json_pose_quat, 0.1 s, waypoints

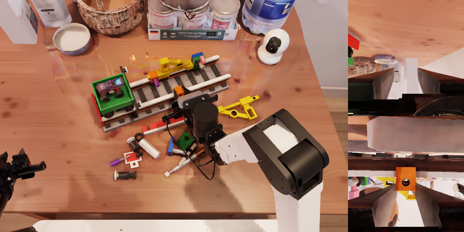R 446 -32 58, 88 40 -25, -42 91 -2, 24. L 205 350 151, 79 20 -58, -25 97 0, 35. Camera 3 -4 784, 45 -2 -90, 2 -100 3
{"right": {"position": [0.446, -0.032, 0.058], "rotation": [0.600, -0.174, 0.771, 0.122], "gripper": 0.024}, "left": {"position": [0.205, 0.350, 0.151], "rotation": [0.453, -0.113, 0.882, 0.056], "gripper": 0.035}}

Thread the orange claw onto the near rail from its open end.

{"right": {"position": [0.428, 0.011, 0.056], "rotation": [0.595, -0.170, 0.775, 0.124], "gripper": 0.011}, "left": {"position": [0.205, 0.349, 0.151], "rotation": [0.454, -0.114, 0.882, 0.057], "gripper": 0.034}}
